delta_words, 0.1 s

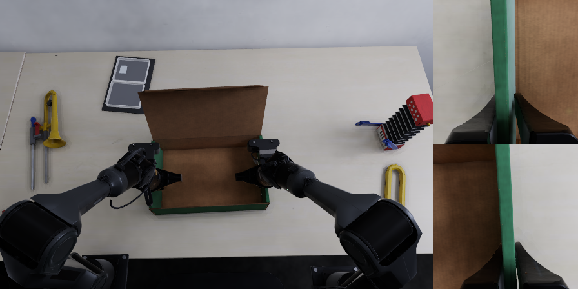R 124 869 265, 0 98 21, 100 -1 5, 8. L -182 868 248, -1 99 13, 100 0 5, 15. Camera 911, -1 92 39, 100 1 0

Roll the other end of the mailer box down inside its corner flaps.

R right 0 close 8 L right 1 up 1 near 2 tipaway 0 close 15
